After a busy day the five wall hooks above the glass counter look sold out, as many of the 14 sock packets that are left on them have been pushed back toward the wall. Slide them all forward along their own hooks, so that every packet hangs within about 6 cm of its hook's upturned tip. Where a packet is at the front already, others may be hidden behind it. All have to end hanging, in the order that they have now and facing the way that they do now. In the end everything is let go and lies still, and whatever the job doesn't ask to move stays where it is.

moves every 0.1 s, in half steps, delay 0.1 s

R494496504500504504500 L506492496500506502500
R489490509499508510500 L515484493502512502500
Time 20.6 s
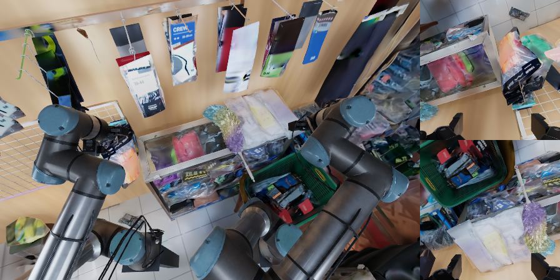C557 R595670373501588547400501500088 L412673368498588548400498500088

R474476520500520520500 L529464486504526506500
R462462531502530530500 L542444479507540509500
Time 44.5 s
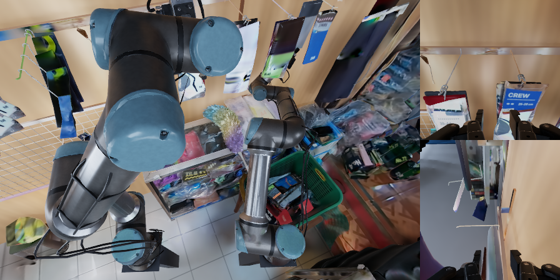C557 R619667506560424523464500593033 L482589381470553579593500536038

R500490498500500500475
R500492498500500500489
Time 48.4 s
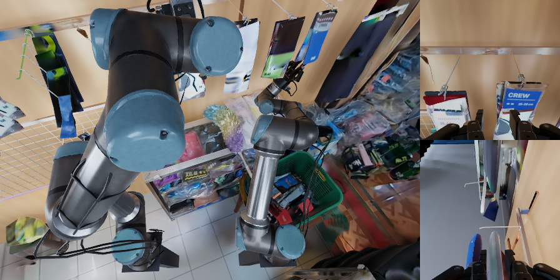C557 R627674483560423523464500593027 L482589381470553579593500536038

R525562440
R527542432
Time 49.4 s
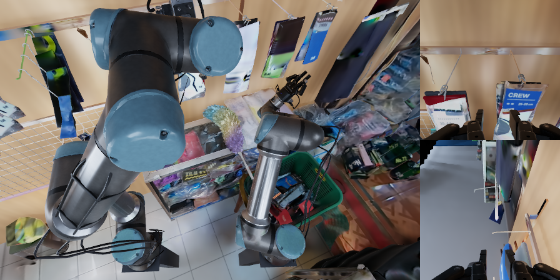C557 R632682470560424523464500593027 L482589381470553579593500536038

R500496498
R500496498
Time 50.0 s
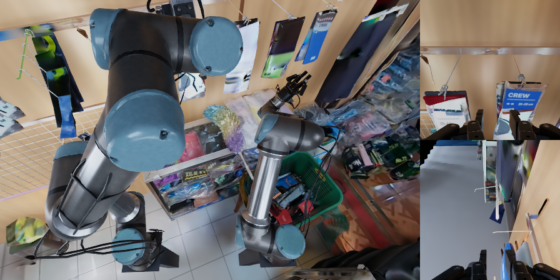C557 R632682470560423523464500593027 L482589381470553579593500536038

hold
hold
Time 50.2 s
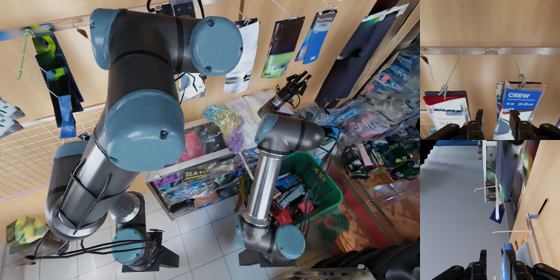C557 R632682470560423523464500593027 L482589381470553579593500536038

hold
hold
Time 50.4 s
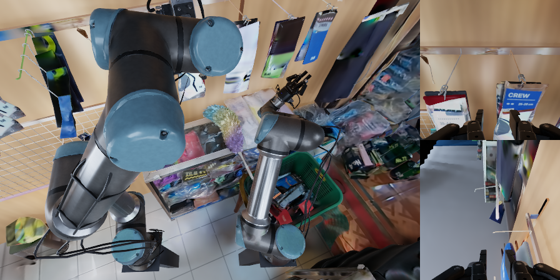C557 R632682470560423523464500593027 L482589381470553579593500536038

hold
hold
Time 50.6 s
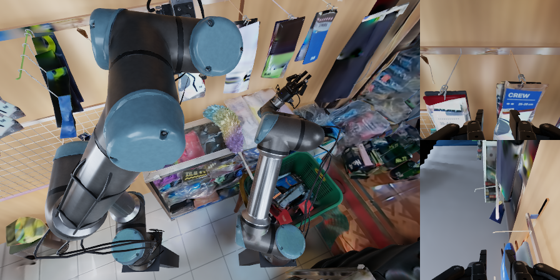C557 R632682470560423523464500593027 L482589381470553579593500536038

hold
hold
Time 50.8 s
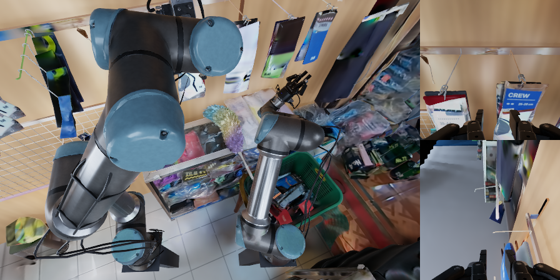C557 R632682470560423523464500593027 L482589381470553579593500536038

hold
hold
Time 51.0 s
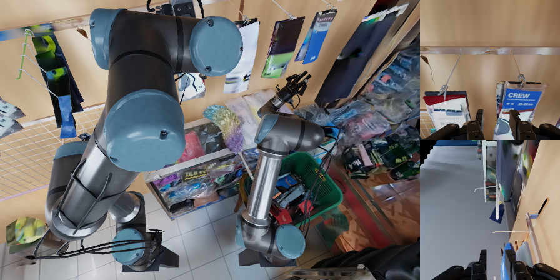C557 R632682470560423523464500593027 L482589381470553579593500536038

done
